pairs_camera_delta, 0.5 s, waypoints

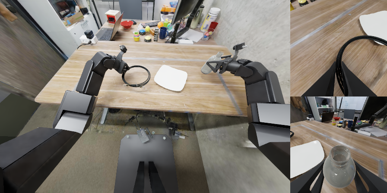R 411 -216 500, -50 -53 68, 85 -46 27, 61. L -118 -191 544, 49 -8 87, 71 61 -35, 15. Base. Camera 461, 1 -49 -87

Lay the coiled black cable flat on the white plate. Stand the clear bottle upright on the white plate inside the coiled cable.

R: position x=-28 y=-1 z=-8 rotation rx=+0.0 ry=-5.1 rz=-8.8 grip=-16 | L: position x=+189 y=-15 z=+18 rotation rx=+0.8 ry=+0.3 rz=+0.3 grip=-15 | base forward=+0 left=+0 turn_left=+0.0
